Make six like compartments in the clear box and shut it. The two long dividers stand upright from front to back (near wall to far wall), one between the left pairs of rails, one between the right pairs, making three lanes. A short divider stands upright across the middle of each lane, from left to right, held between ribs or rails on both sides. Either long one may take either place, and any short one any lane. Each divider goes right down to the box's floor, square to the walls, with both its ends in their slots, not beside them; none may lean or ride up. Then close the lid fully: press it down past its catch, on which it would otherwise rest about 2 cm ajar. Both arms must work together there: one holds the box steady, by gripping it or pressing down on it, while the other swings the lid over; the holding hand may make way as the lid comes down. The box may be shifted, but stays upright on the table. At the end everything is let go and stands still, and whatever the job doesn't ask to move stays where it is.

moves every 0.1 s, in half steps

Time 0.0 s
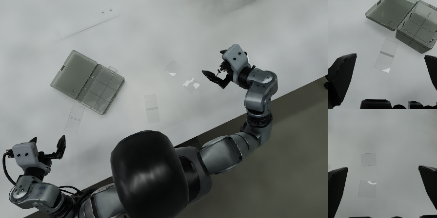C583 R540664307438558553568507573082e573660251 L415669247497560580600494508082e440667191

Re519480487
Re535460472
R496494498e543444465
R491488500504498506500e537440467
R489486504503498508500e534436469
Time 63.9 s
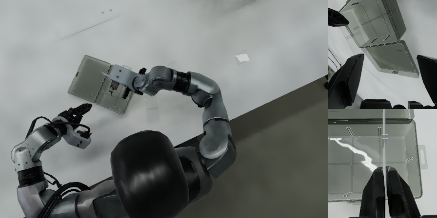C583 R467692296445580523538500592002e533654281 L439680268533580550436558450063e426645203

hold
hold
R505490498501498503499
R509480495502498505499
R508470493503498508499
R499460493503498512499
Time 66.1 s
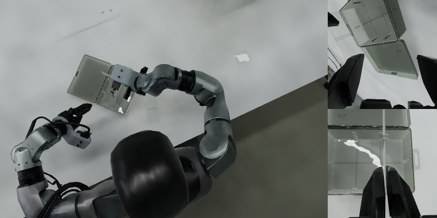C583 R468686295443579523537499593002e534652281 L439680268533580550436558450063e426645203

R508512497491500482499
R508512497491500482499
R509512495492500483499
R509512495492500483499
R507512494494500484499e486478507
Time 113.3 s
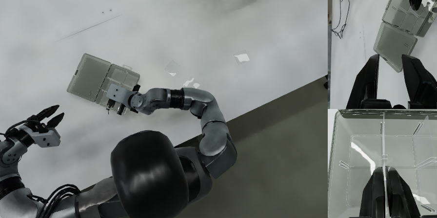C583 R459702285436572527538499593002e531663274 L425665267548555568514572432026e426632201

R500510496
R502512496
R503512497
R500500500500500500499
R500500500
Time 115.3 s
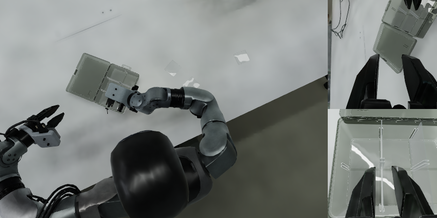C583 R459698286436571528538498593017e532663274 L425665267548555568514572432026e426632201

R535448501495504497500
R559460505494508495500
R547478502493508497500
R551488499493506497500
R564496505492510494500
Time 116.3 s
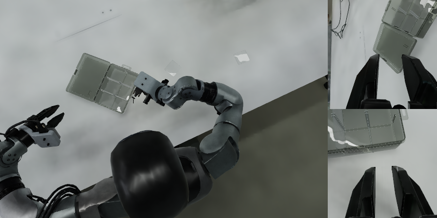C583 R486691291447578533552499585025e552659274 L425665267548555568514572432026e426632201

R572516507491512496540e554502470
R571518509494512495532
R572514516498512495513
R573516514495512496500
R570516515495512496500
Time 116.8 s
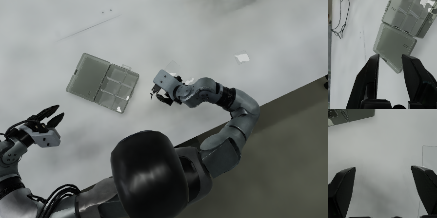C583 R503696293453582533559501581064e563657267 L425665267548555568514572432026e426632201

R570510515495512496500
R577508516496512494500
R577508516496514494500
R566506515495512496500
R555504514497510497500
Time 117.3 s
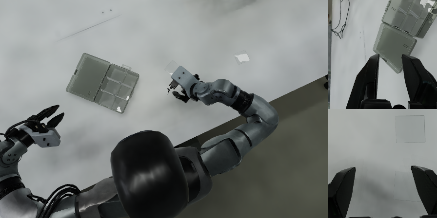C583 R518697296459585534565502576064e572651262 L425665267548555568514572432026e426632201

R549504514497510497500
R543506511497508497500
R537506510497508497500
R532504508497506497500
R526504505497506497500
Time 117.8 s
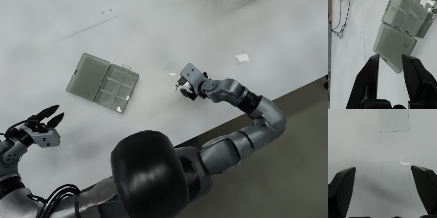C583 R524698297461586534568502573064e575648259 L425665267548555568514572432026e426632201

R527506504499506497500
R527506504500506496500
R527506504500506496500
R524504505497506497500
R523506502497506497500
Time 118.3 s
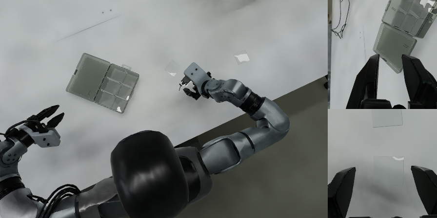C583 R527698298463586534570502571064e576646258 L425665267548555568514572432026e426632201

R518506504
R515506500
R513504501
R513504500
R513504500
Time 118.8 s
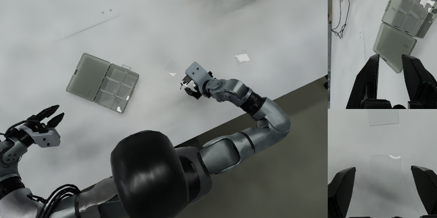C583 R529698298464586535571502571064e577646257 L425665267548555568514572432026e426632201

R509504500
R504502502
hold
hold
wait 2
R501512498
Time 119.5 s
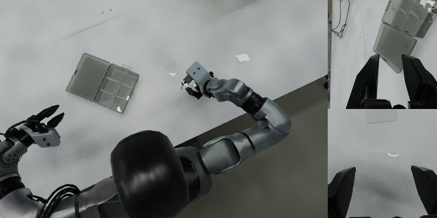C583 R529699298464587535572501570064e577646257 L425665267548555568514572432026e426632201

R503524497
R503534499
R503536497501500498500
R503534497
R503526497
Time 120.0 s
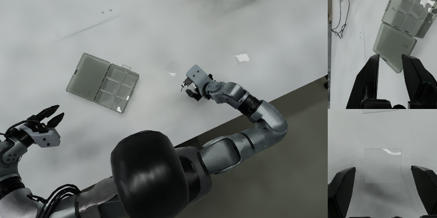C583 R530705298465587535572501570064e576649256 L425665267548555568514572432026e426632201

R501518498
R501516498
R499516497
R498516499
R497516497
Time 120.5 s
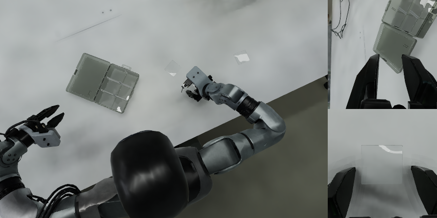C583 R531709298466587535572500570064e576651256 L425665267548555568514572432026e426632201

R496512498
R496510498
R498510495
R501510494
R502510492
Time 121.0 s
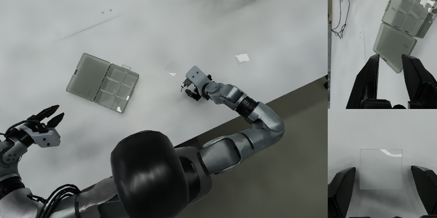C583 R530709299465586537572500570064e576651256 L425665267548555568514572432026e426632201

R502510492
R502510490
R501510489
R502510490
R503510488
R501508487
R502508490
R501508487496500498460
R501508487496500498460
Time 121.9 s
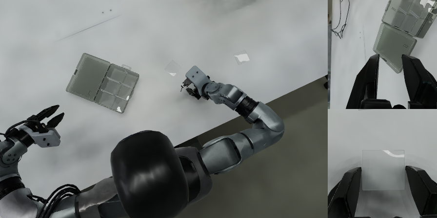C583 R530709299464586537571500570049e575651256 L425665267548555568514572432026e426632201

R501508487496500498460
R501508487495500497460
R501508487494500499460
R501506489496500500460
R502506492
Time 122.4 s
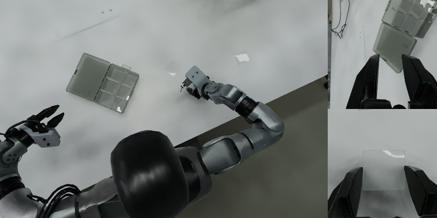C583 R530709299465586537572499570047e575651256 L425665267548555568514572432026e426632201

R502506490
R502506490
R502506490
R502506492
R502506492
R502506492
R502506492
R502498492 L509500504497500497500
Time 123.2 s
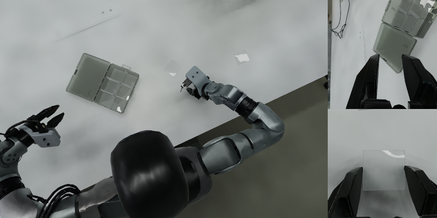C583 R530709299465586538572499570047e576651255 L425665267548555568515572432026e426632201

R501490494 L518500508492498494500
R497474497502498501490 L542502519482494487500
R493458501506498505490 L557504524473490481500
R476448509519498516490 L572506531467490476500
R463446509526496521490 L575506533465488475500
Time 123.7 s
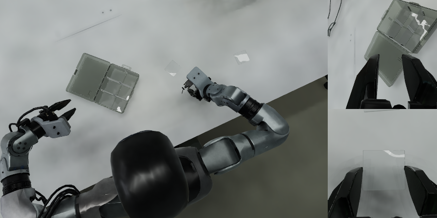C583 R529704297462584539571499571047e577649253 L435665272551560562526558423026e426630202

R453448511534496527490 L575504533465488475500
R449446514540494527490 L576508531463488476500
R451446515542494528490 L576508531463488476500
R449444514542494528490 L574506530461486475500
R451446510542494528490 L573506527461486475500
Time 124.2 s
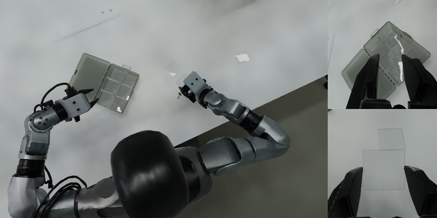C583 R520695298447563556570495571047e579652246 L452666281557565550541530414026e425633210

R451450506542492528490 L573506527463486476500
R452452504540492527490 L571508528464486479500
R451450502540492527490 L570506530464486479500e511524576
R453454501538494527490 L567506531462486478500e519524579
R455456497538492527490 L562502533464484477500
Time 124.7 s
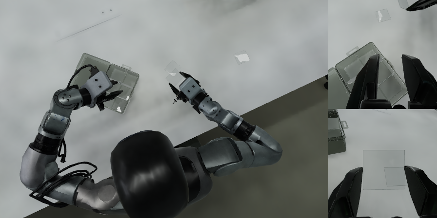C583 R511686299435534568569489571047e576659240 L470668287566566537551497414026e427638226

R453456496537492526490 L561498535465484480500
R453452496538492527490 L566498535466484478500
R456456495535492525490 L564498534466486478500
R463462494532492521490 L555498530469486481500
R470470493524494515490 L541496526478490485500
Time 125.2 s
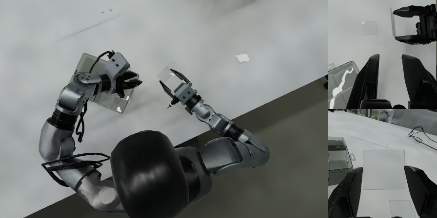C583 R503679300430506571569483570047e571665238 L484669294573563527556468424026e435640241

R477476494516496512490 L533498520484492491500
R483482494511496509490 L529498518488494492500
R487484494507496508490 L528496515492496494500
R489486495506496507490 L523494513494496493500
R489486495506498507490 L519492511495498496500
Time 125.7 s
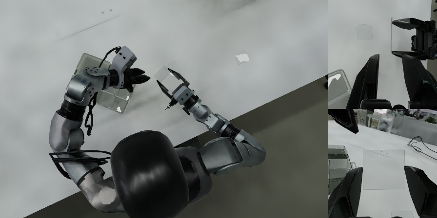C583 R501677300429498570569481570047e569667238 L489670297576561525557457430026e440641246

R489488495506498507490 L518492508
R492488494505498504490 L515494507499500497500
R494488495 L515498505
R494490495 L517498506
R494490495 L517498506
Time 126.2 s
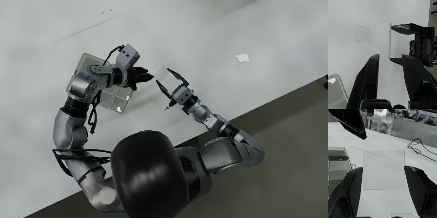C583 R501677299429497570569481570047e569668238 L492671298576560524557455432026e442641247

R493490497 L513496506
R495492497 L507494503
R496496498 L505494503
L506494501
L506494501
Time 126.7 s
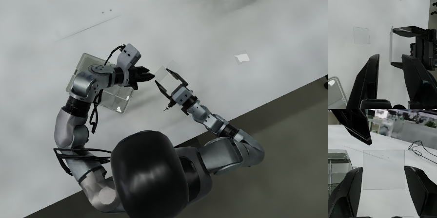C583 R500676299428495569569481570047e569668238 L492671299576560524557454432026e443641248

L504494502
L504494500
L504496500
hold
hold
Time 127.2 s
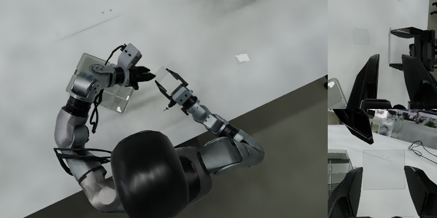C583 R500676299428495569569481570047e569668238 L493670299577559524557455431026e443641248

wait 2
L511506505499500497500
L520512509
L514512509
L507518510498496499492
L508520506498496499492
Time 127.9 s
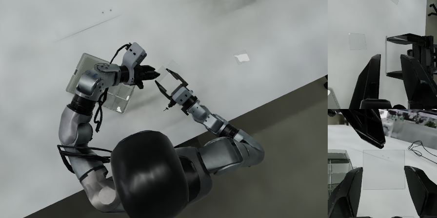C583 R500676299428495569569481570047e569668238 L497671300578557524555454430021e445642250

L510520507498496499495
L508516506
L506516505
L506516505
L503516503
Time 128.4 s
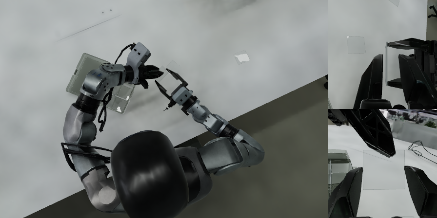C583 R500676299428495569569481570047e569668238 L500673301579557525555454430018e447644250

L503516503
L502516501
L502514501
L498512499
L496510498497498501482
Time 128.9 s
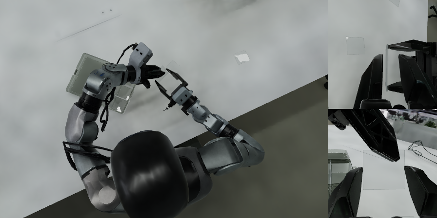C583 R500676299428495569569481570047e569668238 L501674302578557526556455431012e448644251

L496510500497498501482
L498508495496500498494
L501506494
L503506495
L503504495
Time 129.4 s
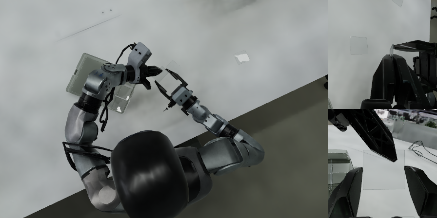C583 R500676299428495569569481570047e569668238 L500674302578557527557455431001e448645251

L503504495
L503504495
L503504495
L503502495
L503502495
L503502495
L502502496
hold
R502498501500500500518 L502502496
R502498501500500500518 L502500496
R502498501500500500515
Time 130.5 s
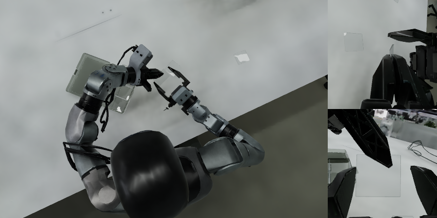C583 R500676299428495570569481570063e569668238 L501676300579557523555452432001e448645251

L495496511505496503500
L495496511505496503500
L496494509
L497494505
L498496504
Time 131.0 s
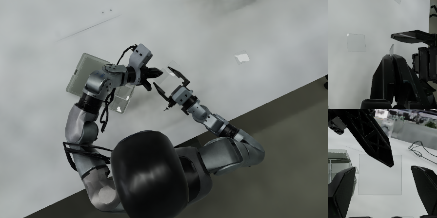C583 R500676299428495569569481570064e569667238 L501675301578558525556454432001e448645251

L498496504
R512502488
R523504478
R528506482492500494500
R523508493485500489500 L497502501
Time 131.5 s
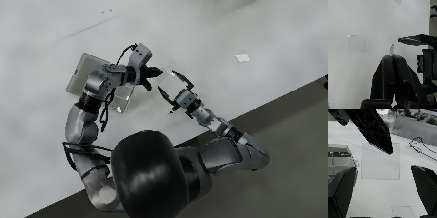C583 R504677296428500569568480571064e572665236 L501675302578558525556454431001e447645250

R516516509476500480500 L477504492500494509500
R510524520469502477500 L457506484500488515500
R509528524466504473500 L441508471499484522499
R507526523465504475500 L438510463500484524500
R508522517473504481500 L453508467500488520500
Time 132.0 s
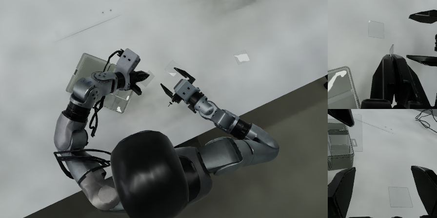C583 R506682300430527566565484574064e575659243 L488676298565568535570464438001e440645245

R508522517475504482500 L453506467499488522500
R508524521474504479500 L444508468498484523500
R509518519478502481500 L450508470498486519500
R511522518474502479500 L451510468498488519500
R512524521473504477500 L442510469498484523500
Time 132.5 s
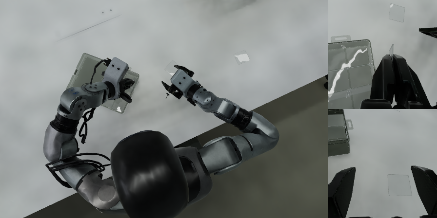C583 R506686303436548560562487577064e574657252 L475677293548577542582477448001e434644238

R510518520478504481500 L447510471499486522500
R513524519474506479500 L450510470499488522500
R516526523473506477500 L440512468498484523500
R514520522476504480500 L447510471498486519500
R518530517472504476500 L456512475499488517500
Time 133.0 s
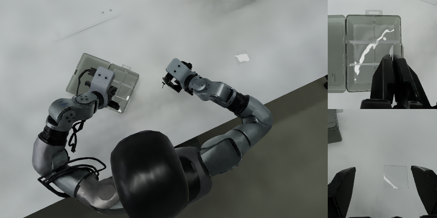C583 R507690307445567550562491578064e569655262 L462678288528583548591493459001e430643232

R515528520472504476500 L460514482499488517500
R511522518476504480500 L466514487499490513500
R517526516472506478500 L487518499497496505500
R514526517473504477500 L499524506
R511518518478504481500 L498522510498498504500
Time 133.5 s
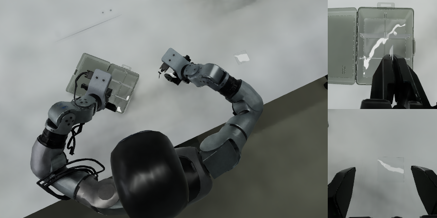C583 R509694311458583538561495579064e562652272 L458680287521585549592499462001e429643230

R514520513479504484500 L496524505
R511516514481504484500 L496522500
R509510519484504486500 L498522499
R509510518486506487500 L499520497
R510508516490506489500 L499518497
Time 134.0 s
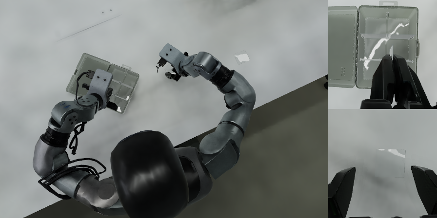C583 R510698312467591525561500579064e556650277 L457683288520585550593500463001e429644230

R508506517492504490500 L499518497
R507504519492502490500e480472519 L499518497
R505502518493502492500e481472518 L500518496
R503500512495504496500 L500514496
R501498507 L500510496
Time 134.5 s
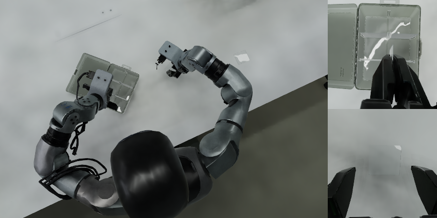C583 R512700314474595520562500579064e552646280 L457684288519585550593500463001e429645230

R498492510 L500508496
R495490511 L500510496
R495490511 L500508496
R497492507 L500508496
R497494503 L502504496
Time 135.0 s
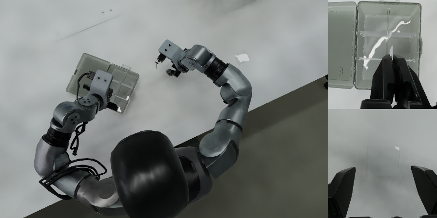C583 R511699315474594520562500578064e552646280 L457685288519585549593500463001e429646230

R497496503
R498496504
hold
hold
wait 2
L502500505
